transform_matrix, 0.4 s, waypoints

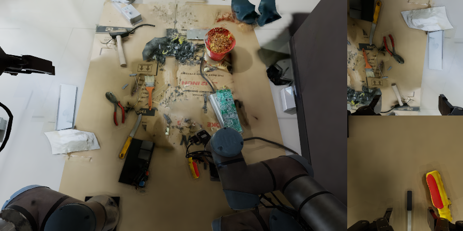R 210 -121 44, 0 0 -100, 3 100 0, 56. L 375 371 420, 46 2 -89, 0 100 2, 88. Camera 100 14 779, 39 1 -92, 1 -100 0
right matrix: -0.999 0.034 -0.002 0.210 0.034 0.999 -0.001 -0.121 0.002 -0.001 -1.000 0.044; gripper: 0.056
left matrix: -0.886 -0.003 0.464 0.375 0.008 1.000 0.022 0.371 -0.464 0.023 -0.886 0.420; gripper: 0.088

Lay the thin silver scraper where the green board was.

right matrix: -0.999 0.034 -0.003 0.208 0.034 0.999 -0.001 -0.121 0.003 -0.001 -1.000 0.043
